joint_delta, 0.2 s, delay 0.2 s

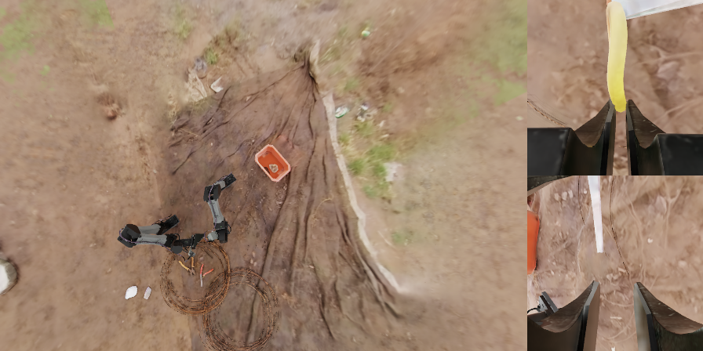R joints 26 84 27 28 -25 53, 276 -70 201, 53 72 -44, 8 -56 -82, 25. L joints -28 108 77 -33 23 62, 366 76 184, 17 -54 -83, -98 2 -21, 8. Camera 384 466 1497, -16 12 -98, 61 79 0

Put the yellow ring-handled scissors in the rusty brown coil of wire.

R504477479542490488501 L446476492507471471492
